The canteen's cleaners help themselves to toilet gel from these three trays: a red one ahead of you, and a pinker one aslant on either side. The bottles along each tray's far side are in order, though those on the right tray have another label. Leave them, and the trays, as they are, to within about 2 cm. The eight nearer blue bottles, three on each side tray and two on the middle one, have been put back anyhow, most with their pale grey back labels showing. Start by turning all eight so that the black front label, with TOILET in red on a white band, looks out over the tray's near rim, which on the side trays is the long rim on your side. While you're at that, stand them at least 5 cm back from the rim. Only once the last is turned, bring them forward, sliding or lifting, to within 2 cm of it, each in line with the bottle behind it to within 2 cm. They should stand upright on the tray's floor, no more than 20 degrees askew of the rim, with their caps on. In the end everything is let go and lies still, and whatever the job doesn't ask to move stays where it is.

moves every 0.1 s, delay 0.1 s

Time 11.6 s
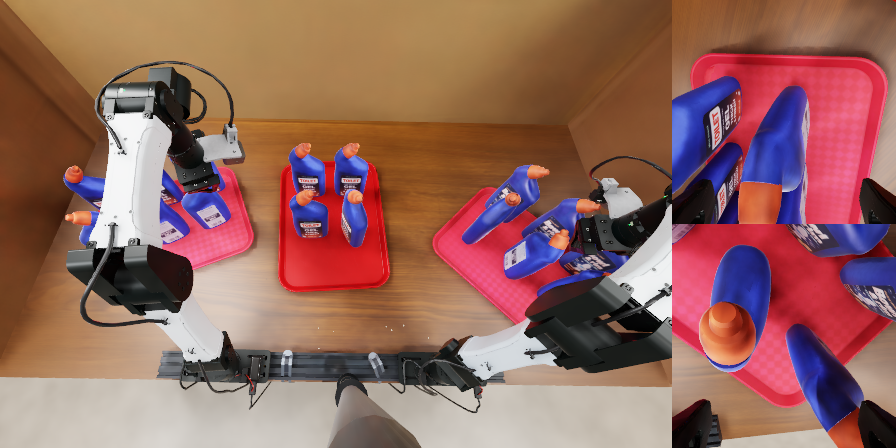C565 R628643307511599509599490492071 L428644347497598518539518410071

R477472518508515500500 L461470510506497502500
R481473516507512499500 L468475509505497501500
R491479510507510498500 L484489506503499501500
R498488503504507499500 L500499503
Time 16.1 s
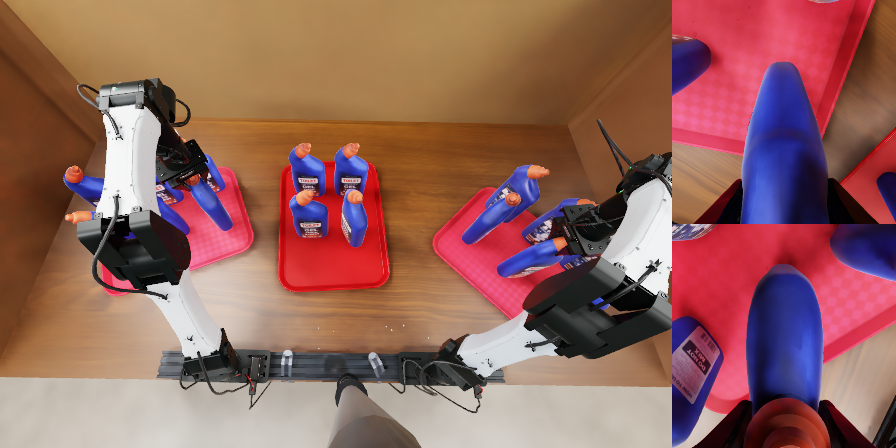C565 R620655312499600498505498400033 L419656348500600501573499568038

R506487504503560496490 L497486502504416498490
R507487504503553496490 L497486503505425499490
R507487504503546496490 L497486503505434500490
R507487514503536496490 L488486500504448500490
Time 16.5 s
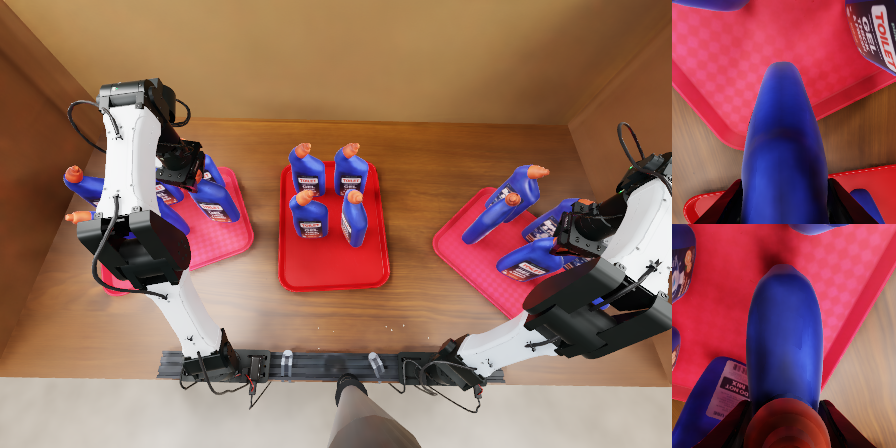C565 R620655312498600498452497412033 L419656349500600501505499600038

R506487523503529496490 L480486497504459501490
R505492520503519496490 L480490498503473501490
R504497511503512496490 L484495499501484502490
R505500503502507497490 L491499501501492502490
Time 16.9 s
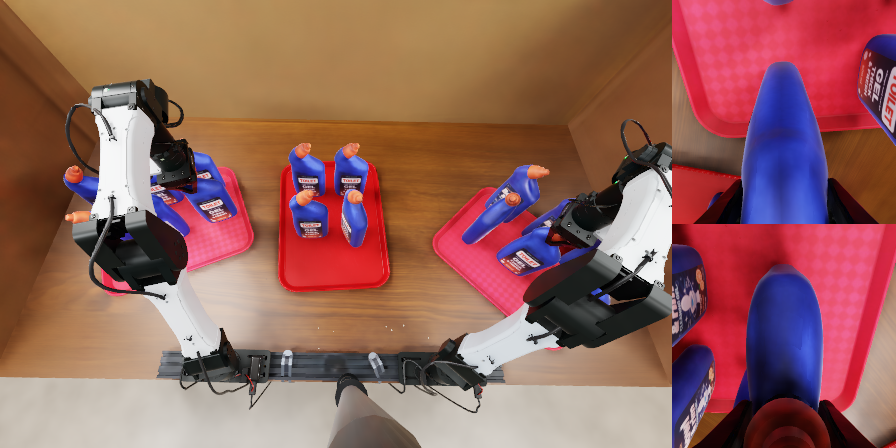C565 R621655317498600499431498428033 L416656348501600501467499594038

R505503499501504497490 L494503502501496502490
R503504496500503498490 L494506500
R503504496 L495506499
R503508496498501499490 L495504499500499502490
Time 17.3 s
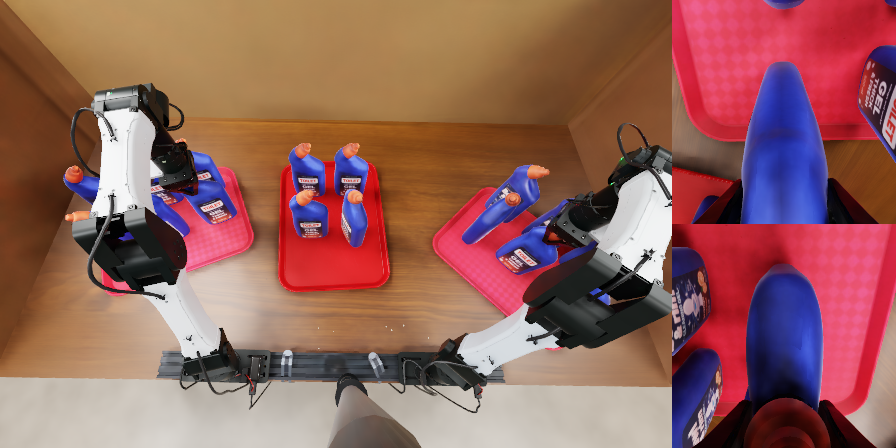C565 R621657318499600501428500430033 L416659349501600500463501593038

R504512497497501500490 L495502499499499502490
R504512497497501500521 L495498500500499502516
R504512496497501500521 L494497500501499502516
R505511495496501500518 L494497500501499502514
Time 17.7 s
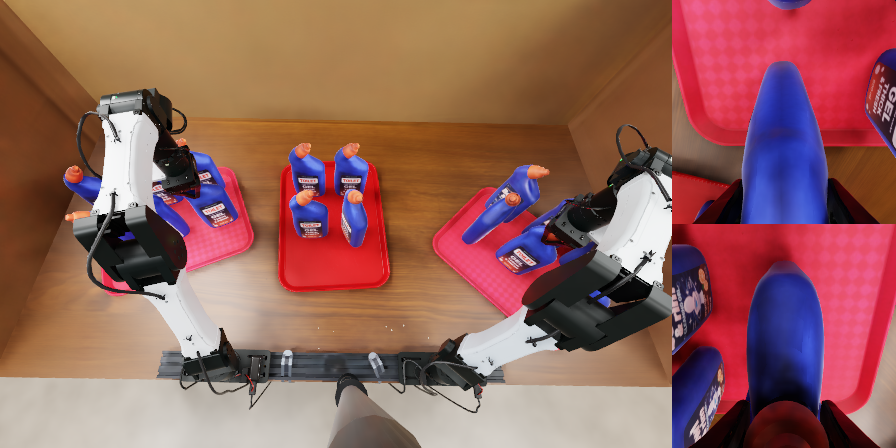C565 R621657319499600502428501431044 L416661348502600498463502593046

R504506495496501499500 L495497500
R505505496496500499500 L495497500
R505505496496500499500 L495497499
R504488496497500499519 L495481500503500503518
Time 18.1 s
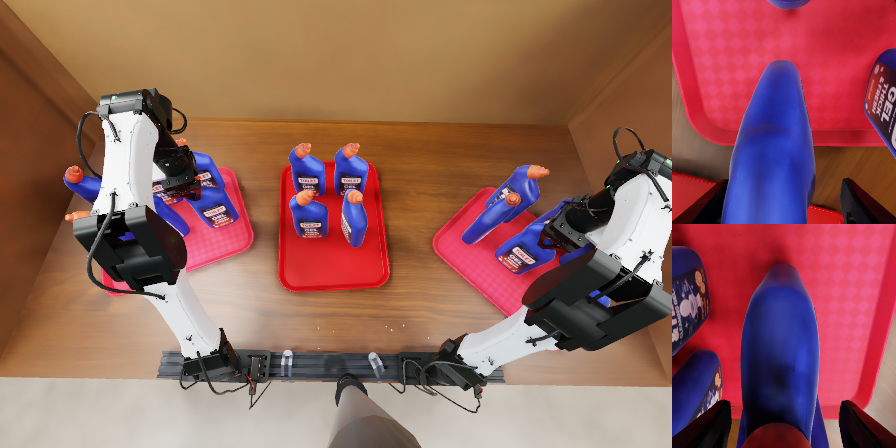C565 R621659318499600501428500431053 L416661348502600499462502593053

R503469497498500499519 L495464500507500503518
R505450502506495493508 L481447495513499506509
R508441505514491487500 L468440487516498508500
R504458502510481489500 L468453484512498507500
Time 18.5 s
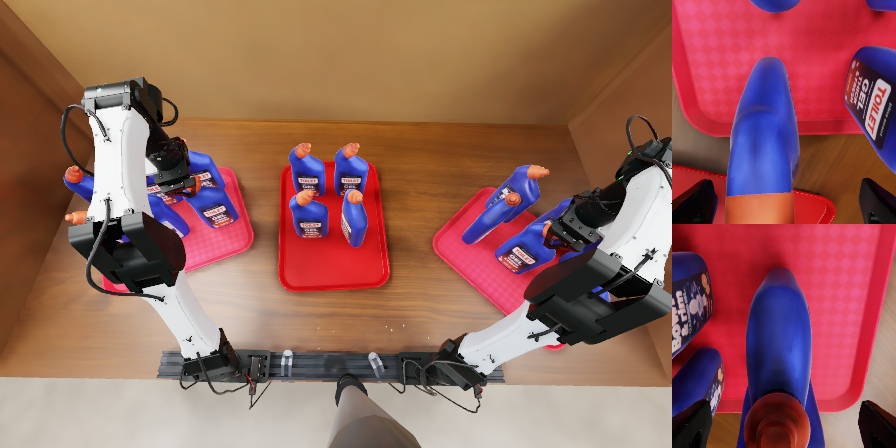C565 R622651318500600500429500430072 L413652349499600507461494592071

R501468498506472491500 L476471487508500505500
R500479497502459492500 L485490491502502503500
R500484497500449492500 L488499492499502502500
R500485498499442492500 L487500491499501502500
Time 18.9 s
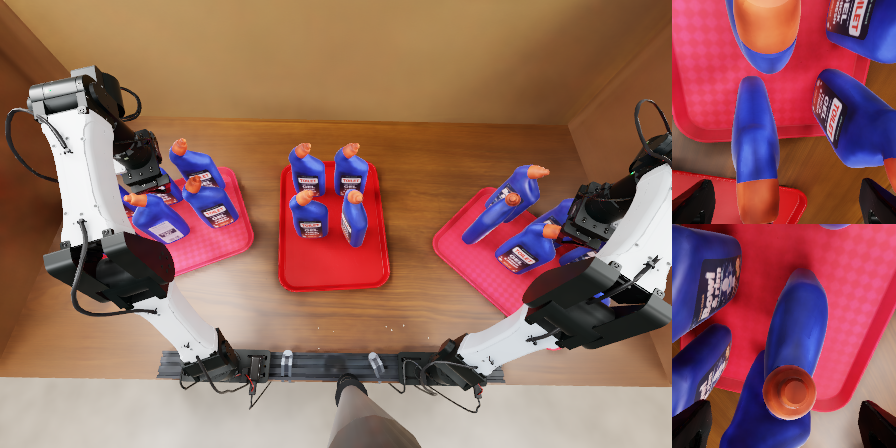C565 R622646319506600505450507414072 L405643345495599516458483589071

R500485497499438492500 L487500491
R500485498500443492500 L486498491500500502500
R500485498500450493500 L487497491
R491485508502461493500 L487497491501500503500
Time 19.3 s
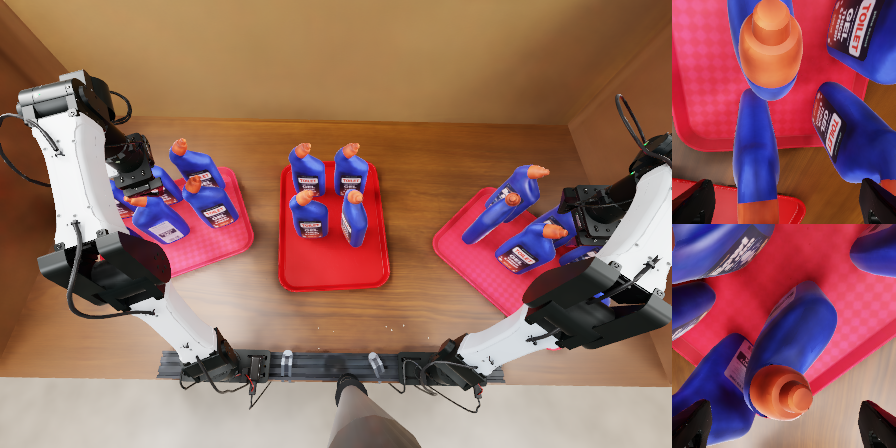C565 R622646319506600506503506400072 L401644344495599515456484588071

R483485519505469493500 L487497491
R476485526506475493500 L487497490
R474485530507478493500 L487497490500501503500
R474485528507481494500 L487498491500500503500
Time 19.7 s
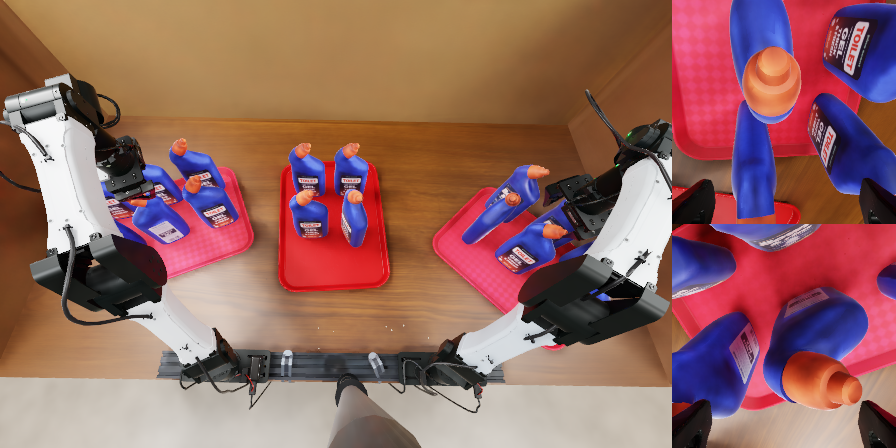C565 R617646325508599509533505406072 L397643342493598516455482587071

R474486529508482495500 L488497491
R479487522508487497500 L490497492
R473476529508487499500 L488485491502501504500
R469465536508486498500 L485473490503500505500
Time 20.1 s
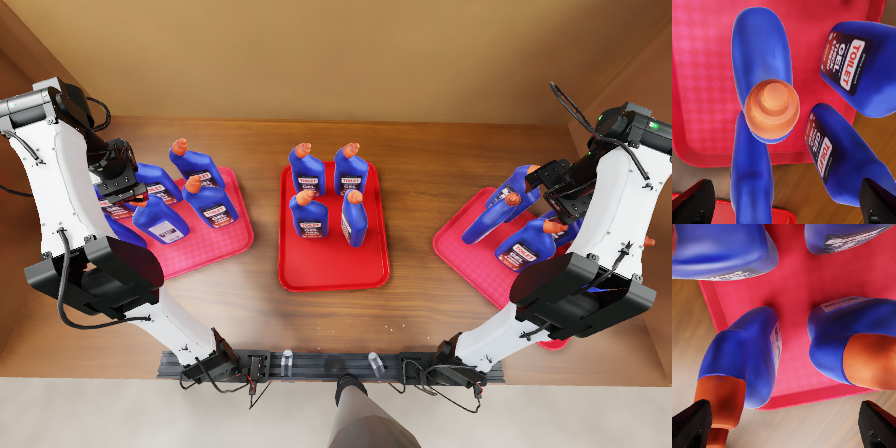C565 R611644333511598514548507413072 L394643340492598517453482586071

R475469532508488498500 L488474492503501505500
R485484519505493500500 L491482496503501504500
R495494505502497501500 L496496498
R499495503 L497498497
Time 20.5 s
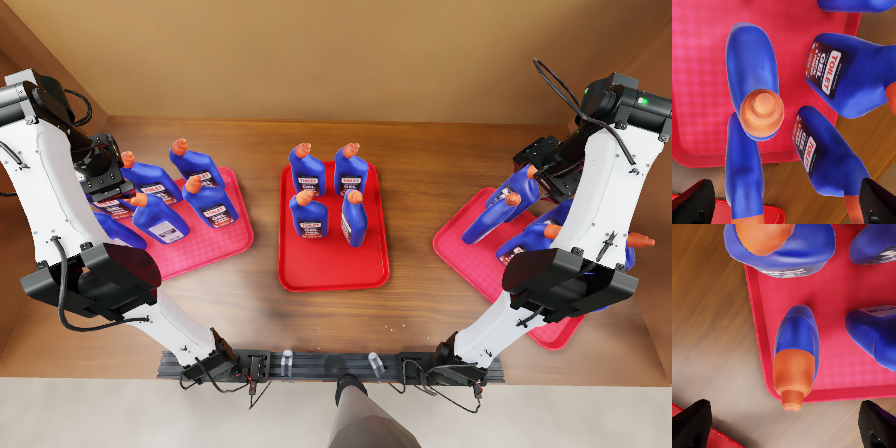C565 R603637341512597520557510418072 L391637339489597521453476585071

R499494502503498500500 L497498498
R498494502503498500500 L497498497
R498494502 L498498498
R499494502 L498499499
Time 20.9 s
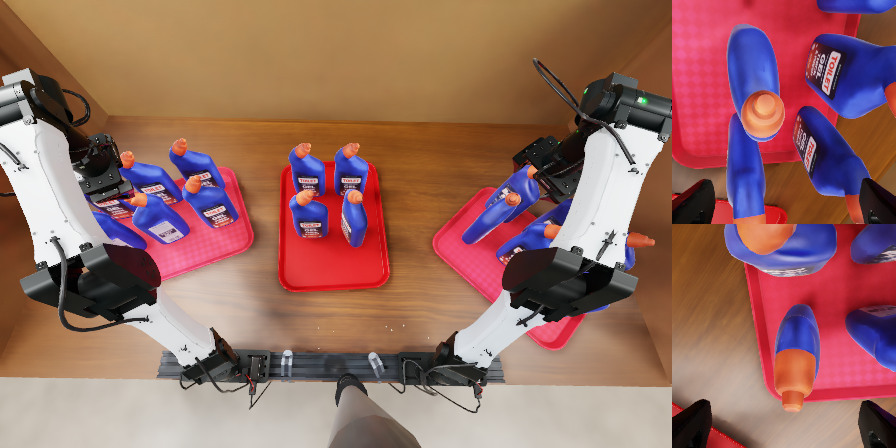C565 R603637341511597520558510419072 L391637339489597521454476585071

R500495501
R500496500
R500497500 L499502500
R500497499 L500502500
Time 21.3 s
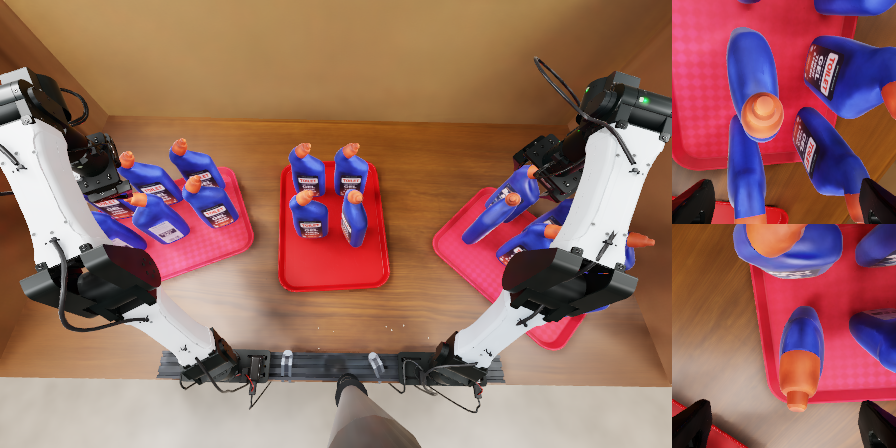C565 R603637342511597521559511420072 L390636338488597521454476586071

R500498499 L500502500
R500498499 L500502501
R500498499 L500502501
R500498498 L500502501
R500498498 L500502501
R499498498
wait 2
R500502500
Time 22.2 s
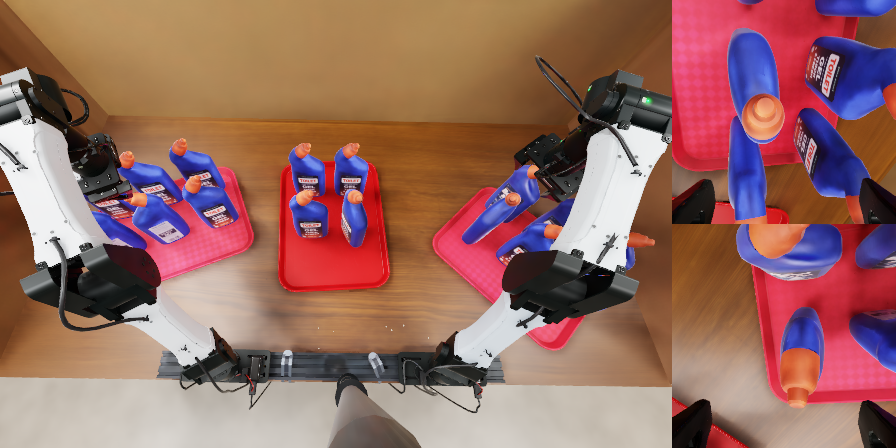C565 R603635342511597523559512420072 L390636338488597521454476586071

R500503500
R500503500
R500517499494500503500 L500516500495500497500
R501531498489500505500 L500531499491500494500
R501536498487500506500 L500537499489499493500
R501546499484500507494 L501543497487499492494
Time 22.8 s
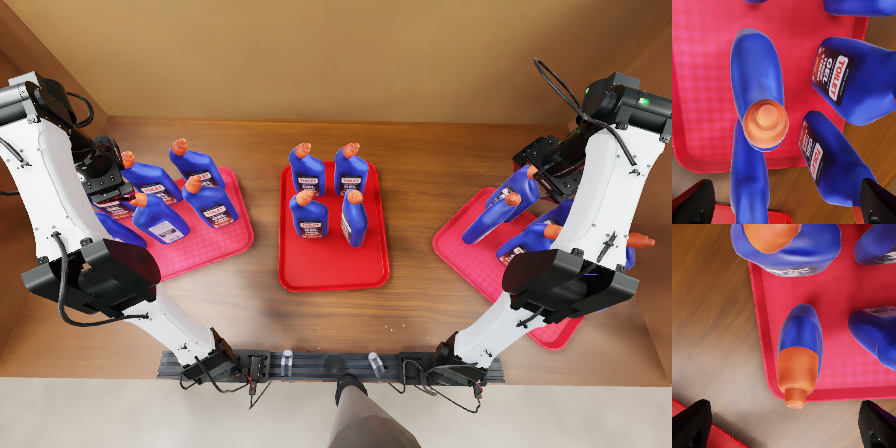C565 R603638341510597520558511420072 L390641339491598516454482587071

R501553499482500508494 L501544497486499492494
R500548498483500507500 L501538497488499493500
R500546498487500505500 L501538497492499495500
R500544498491500504500 L502538496495499497500
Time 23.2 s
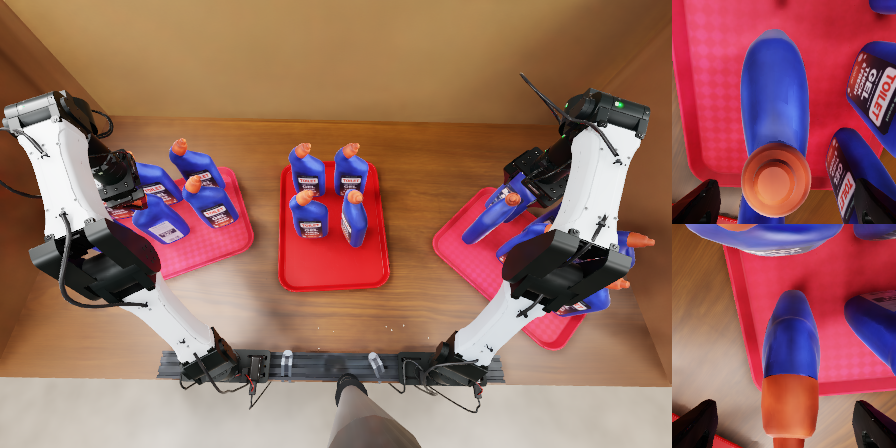C565 R603650341504600507558503418066 L390654339498600503453497588066

R500533499494500503460 L501525496498499498460
R499519497495500502460 L502509495499499499460
R500509499497500501460 L501498497501499500460
R500508499497500501466 L501497497501499501461
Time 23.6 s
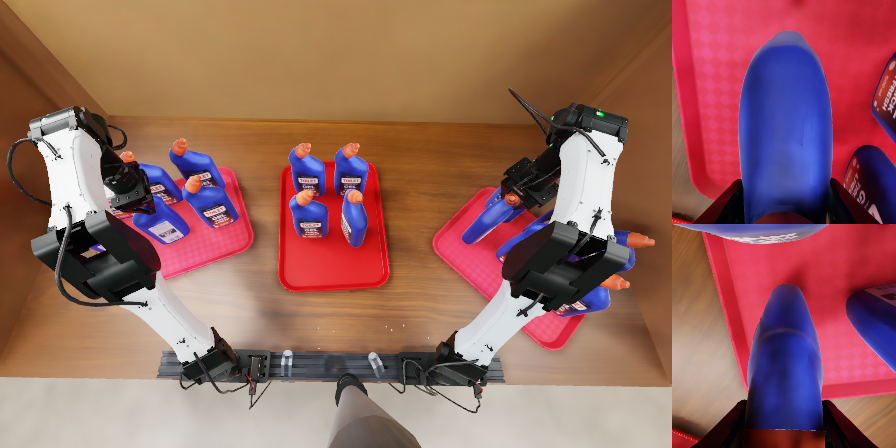C565 R603658341502600502558500418034 L391663338501600498453502588039

R500508499497500501467 L500497498501499501461
R500508499497500501467 L500497497501499501461
R500488500501500500490 L500477498503499502490
R500468500505500498490 L500457498505499503490
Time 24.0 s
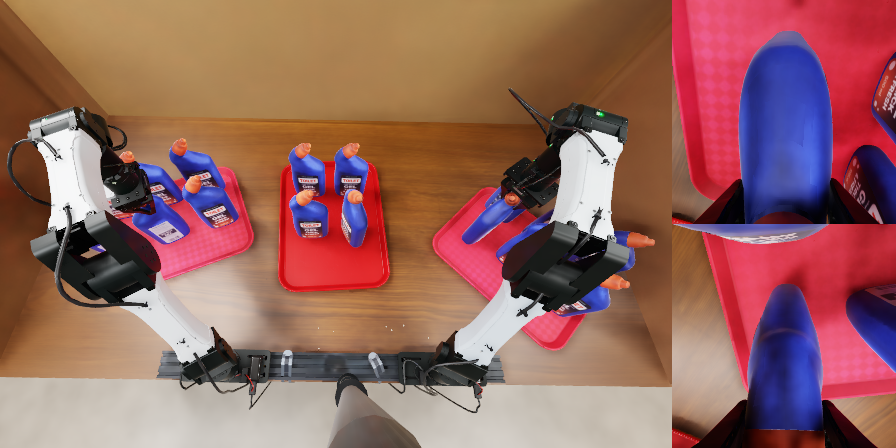C565 R603658341502600502558500418034 L391663338501600498453502588039

R495468505506496498490 L499458501506518504490
R489472511508491497490 L495469507508536505490
R491480511507484497490 L496483507505558504490
R492483509505478497490 L497486505504571504490
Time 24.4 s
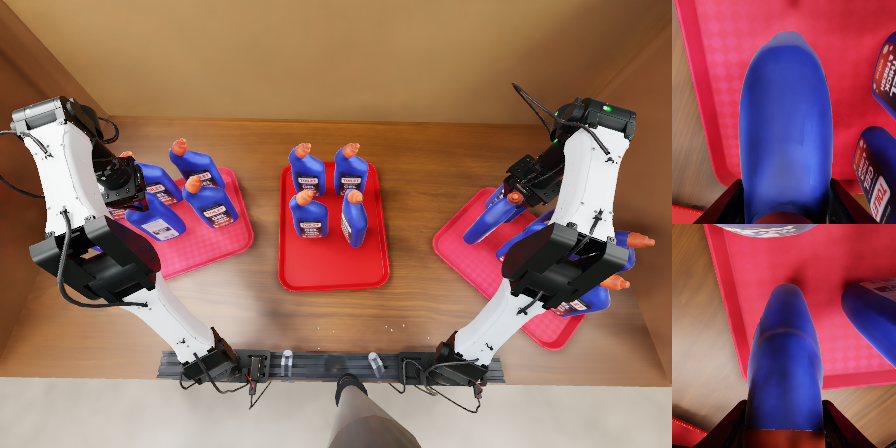C565 R602654340502600501560500420034 L391656336500600498469502595039

R496483507505469496490 L496486506504579504490
R498483507505462496490 L497486506504583504490
R498484506505457496490 L497486506504584504490
R498484505504454496490 L497486506504585504490
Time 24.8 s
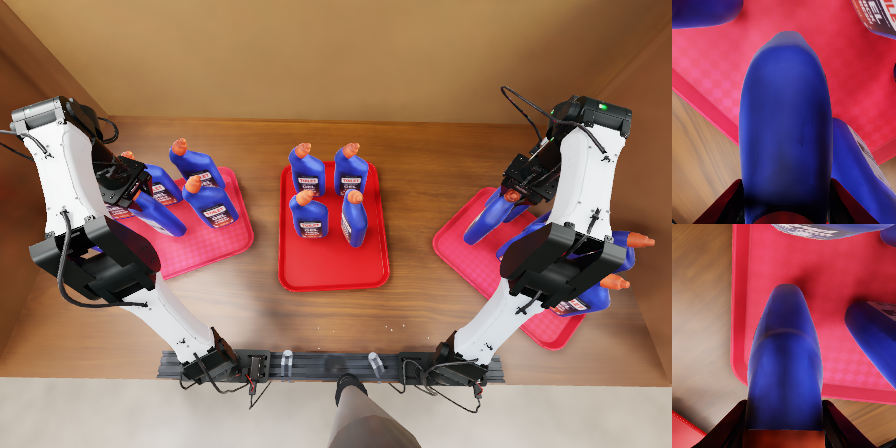C565 R601654341501600502580500440034 L391655336500600499540501592039

R498484505504453496490 L497486506504586504490
R499484506504452495490 L497486506504586504490
R499484506505452495490 L497486506504586504490
R499485506504451495490 L497486506504586504490
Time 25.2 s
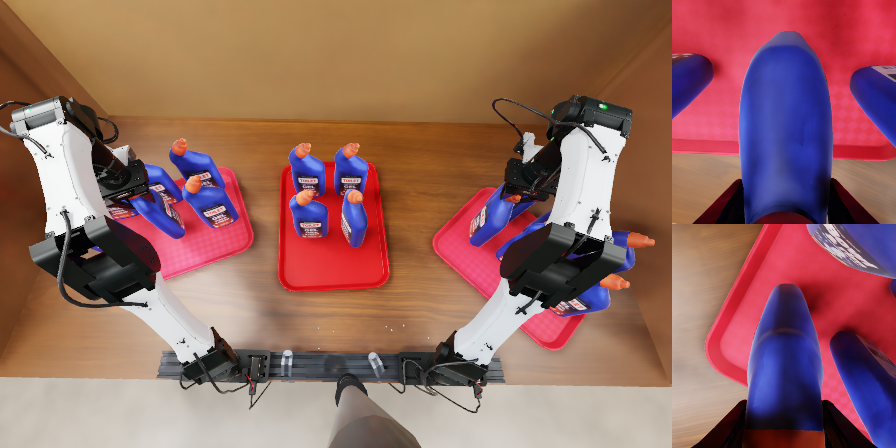C565 R601654340501600503598500480034 L391655335501600499594500534039

R498485505504451496490 L498486506504587504490
R498485505504451495490 L498486506503587504490
R498485505504451495490 L498486506504582504490
R499485504504452495490 L499486506504577504490
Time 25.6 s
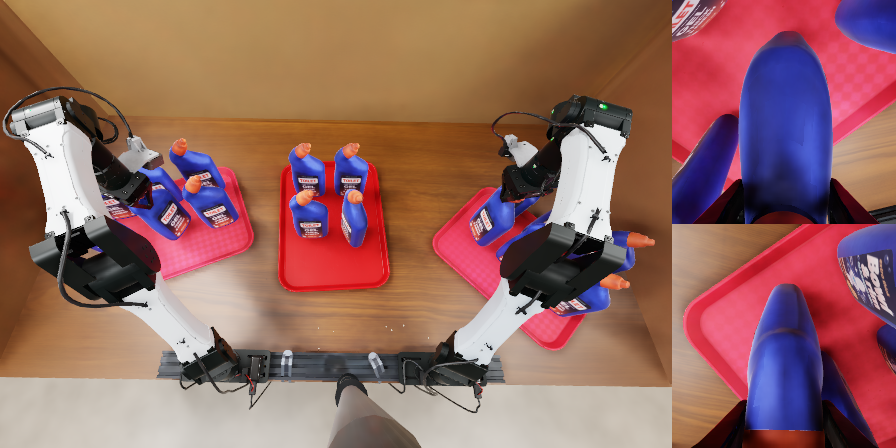C565 R601654340500600503597499525034 L390655335500600498589500455039

R498485504504457495490 L487486504505562504490
R498485504504462496490 L475486500505549504490
R498490504503474497490 L477490501504532502490
R499494504502484498490 L486497503503520501490
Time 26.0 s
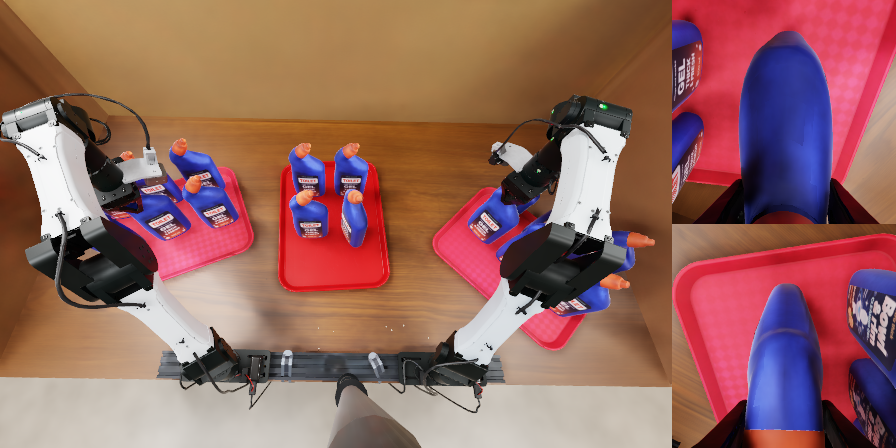C565 R601654340500600503580498560034 L385655334499600499551500414039

R498498504501491499490 L497502507502513500490
R498502504500495499490 L503504509503508499490
R498505503500496499490 L503506508503505498490
R498506503 L505507506502504498490
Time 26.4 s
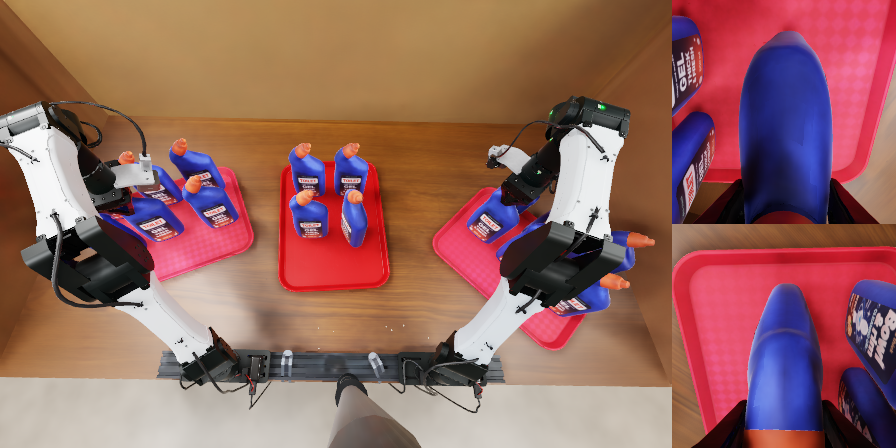C565 R601655340499600503574499567034 L382657334498600499541500409039

R498506502499498499490 L505507505501504497490
R498505502499498500490 L505507506501503497490
R498502502500498499521 L505503506502503498516
R498502502500498499521 L504501507502503498516
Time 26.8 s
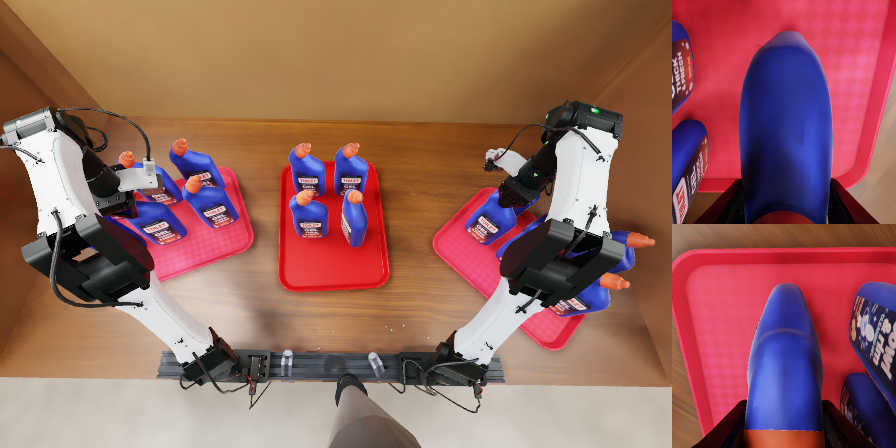C565 R601658340499600502574500568035 L382660334499600497540497409039

R497502501499498500518 L504499507503503498514
R497501500 L504499507503503498500
R497500501 L504499507503503498500
R497500501 L504499507503502498500
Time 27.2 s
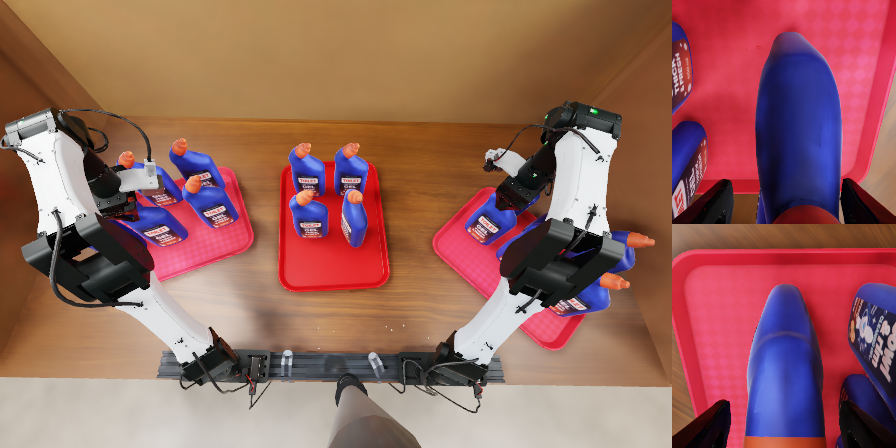C565 R601658341499600502573500568054 L382661334499600497540497408053

R498485502503499498518 L504482507505502500518
R500469502507500497518 L503465506508502503518
R487454502512502496509 L488450498512501508509
R472444502517503495500 L475444489515500511500
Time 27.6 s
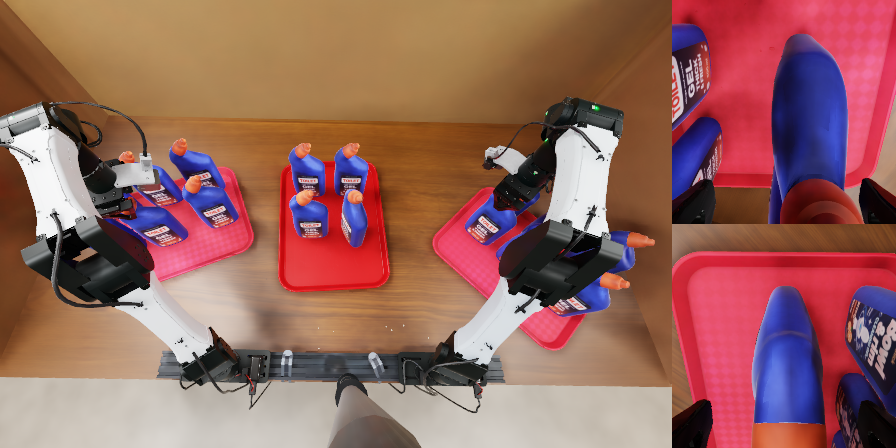C565 R600655341500600504572498569071 L381655336497600502539503408071

R460454500515505497500 L476455485512499509500
R456465497512507499500 L483470486507499506500
R458484494506509502500 L493486492503500503500
R460496496503510503500 L495494494
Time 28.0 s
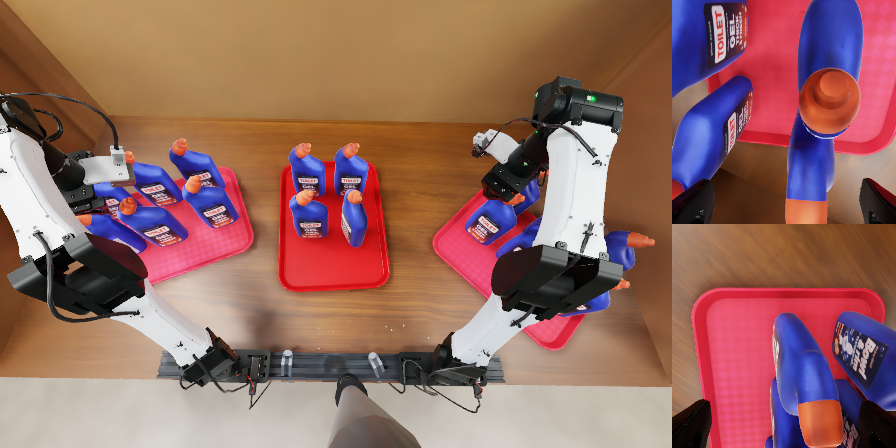C565 R587643342503599516571487569072 L374644333489598514539517410071

R460497496503511504500 L493495492
R460493495504511504500 L492495492501499501500
R460490495505511504500 L492495493501498501500
R459490495505511504500 L493495493502498502500
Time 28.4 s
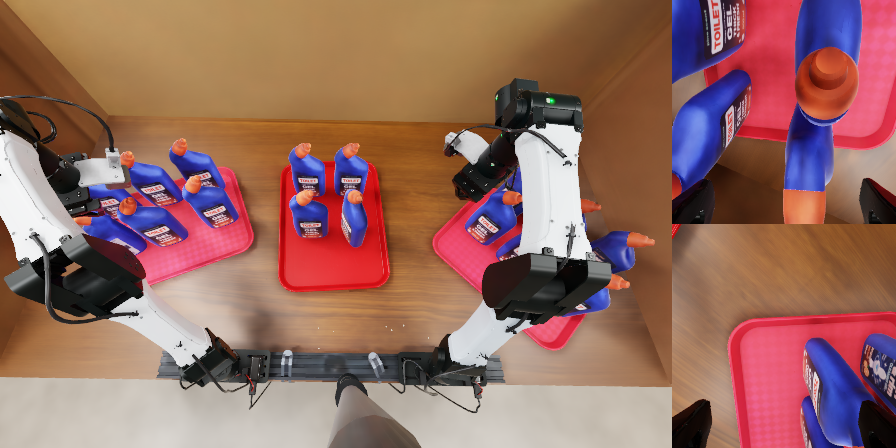C565 R573644342501599516575489565072 L372644331489598514539517410071

R459492495504511504500 L492495494502498502500
R460493495504511505500 L492495492
R461492496504511505500 L493495491
R461492495504511505500 L493495492501498501500
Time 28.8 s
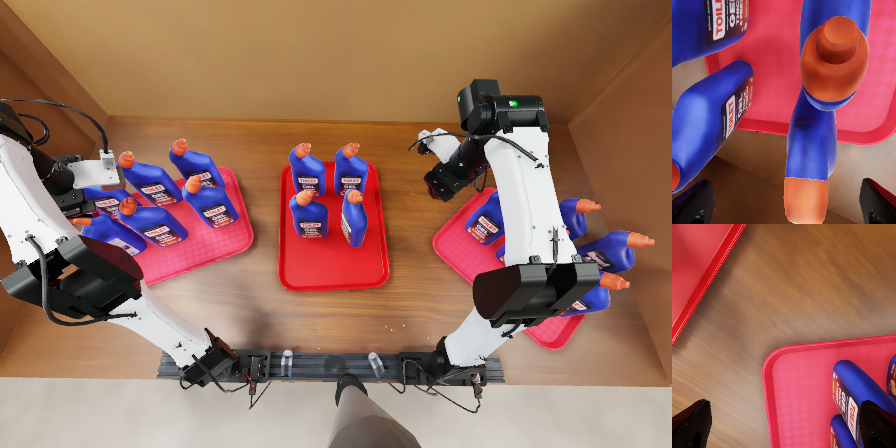C565 R558644342499598518578490562072 L369644330487598514540518410071

R460492495504511505500 L493495493
R460492495504511506500 L493495493502498502500
R461492496503511506500 L491495493502498502500
R461492496502511506500 L492496492
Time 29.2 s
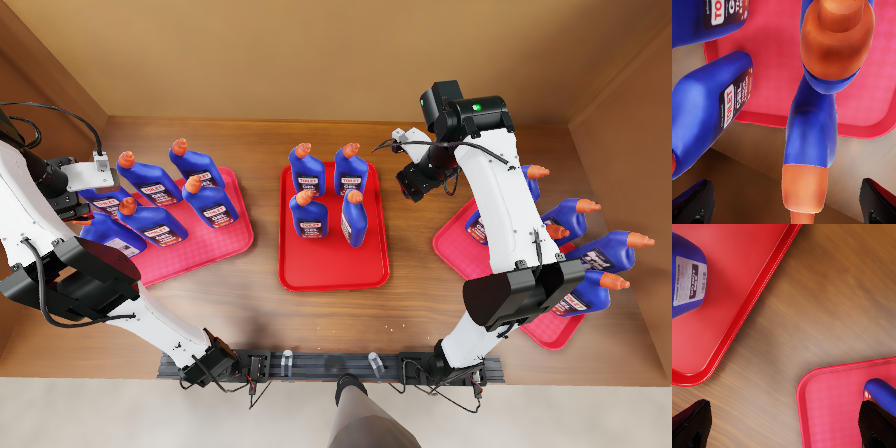C565 R543644341496598519581492558072 L367644329486598515542520411071

R460492498502511506500 L494496491501498501500
R459492501503511506500 L493496492
R459496502501511506500 L493496493501498502500
R460497503501511506500 L494496493
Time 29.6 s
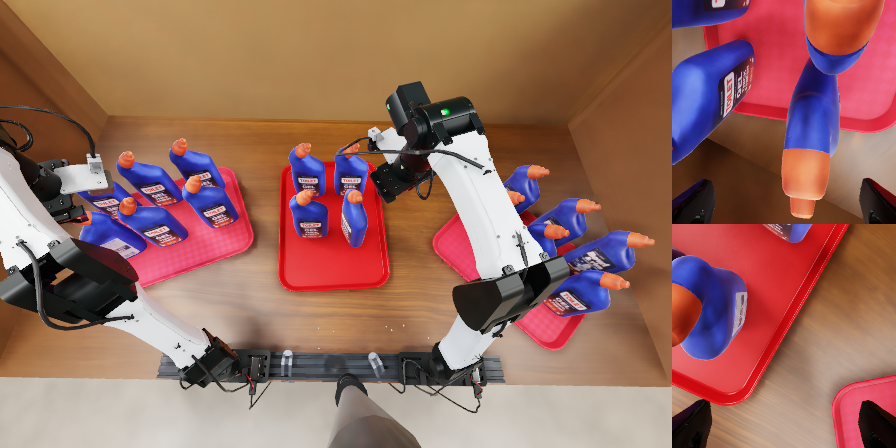C565 R529643340493597521584495553072 L364644328485598516543521412071

R473497504501510505500 L496496494
R466484502502509506500 L494485492502499502500
R456471503503509508500 L492473491503498504500
R463475503503507507500 L492474493503499504500
